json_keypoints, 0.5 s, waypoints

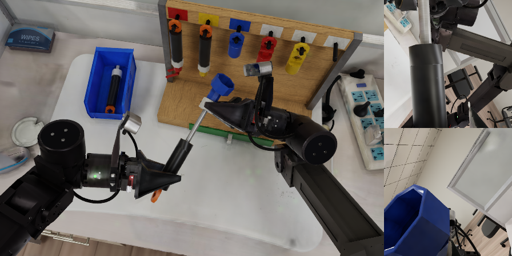R 394 24 299, -7 95 31, 46 31 -84, 26. L 273 65 259, 20 -96 -18, -47 -26 84, 43. Camera 120 1 817, 40 8 -91, 19 -98 0
{"right": {"points": [403.0, -89.5, 262.4, 383.9, 17.3, 318.6, 404.9, 31.4, 280.3]}, "left": {"points": [248.1, 180.2, 280.6, 257.8, 56.6, 285.1, 287.7, 73.1, 232.1]}}

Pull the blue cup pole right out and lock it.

{"right": {"points": [399.5, -85.5, 262.3, 383.6, 25.9, 305.3, 392.8, 31.9, 288.6]}, "left": {"points": [250.3, 182.0, 280.1, 267.2, 58.6, 283.2, 298.3, 79.4, 228.2]}}
